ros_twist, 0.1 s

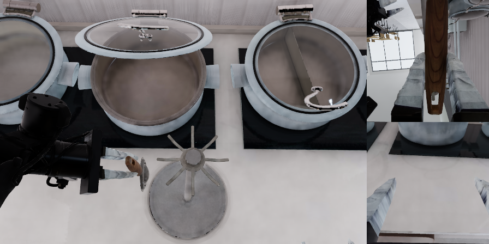R 128 -329 142, 99 1 -15, 1 -100 3, 101. L 257 93 337, 7 -84 -54, 100 3 8, 24. Camera 109 -8 945, 37 1 -93, 3 -100 0

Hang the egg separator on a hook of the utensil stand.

right_twist: {linear: {x: 0.000, y: 0.000, z: 0.000}, angular: {x: 0.00, y: 0.00, z: 0.00}}
right_gripper: {position: 0.101}
left_twist: {linear: {x: -0.008, y: -0.021, z: 0.003}, angular: {x: -0.02, y: -0.01, z: -0.05}}
left_gripper: {position: 0.000}
